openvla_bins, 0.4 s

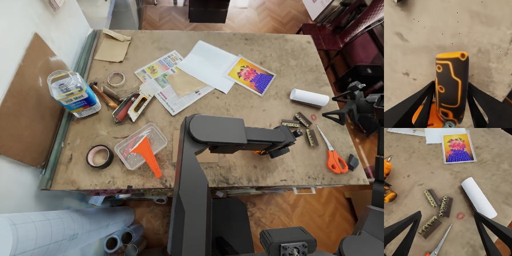R 572 -87 722, -52 -9 85, 65 -69 32, 99. L 333 84 760, 11 32 94, 35 87 -34, 55. Base. Camera 765, 4 -39 -92

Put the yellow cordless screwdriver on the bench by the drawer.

128 128 128 128 128 128 253 129 130 131 128 128 128 35 128 128 128
